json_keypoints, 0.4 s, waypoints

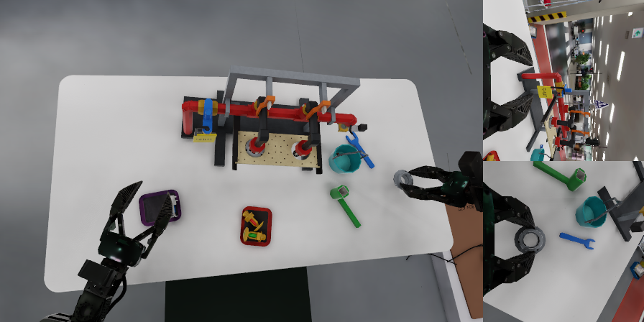R 434 -460 55, 38 34 -86, 68 -74 0, 48. L 421 267 181, 89 -43 -11, -44 -90 -1, 60. Camera 306 191 850, 24 -17 -95, -7 -98 16
{"right": {"points": [388.6, -501.4, 158.2, 410.7, -435.2, 54.8, 456.8, -485.3, 55.1]}, "left": {"points": [314.1, 319.1, 194.0, 404.0, 231.2, 181.1, 438.9, 302.8, 181.7]}}

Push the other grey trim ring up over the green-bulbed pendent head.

{"right": {"points": [388.7, -500.9, 159.8, 419.1, -443.3, 56.5, 449.7, -476.7, 56.9]}, "left": {"points": [314.1, 319.2, 194.2, 403.9, 230.9, 181.2, 439.0, 303.0, 181.7]}}
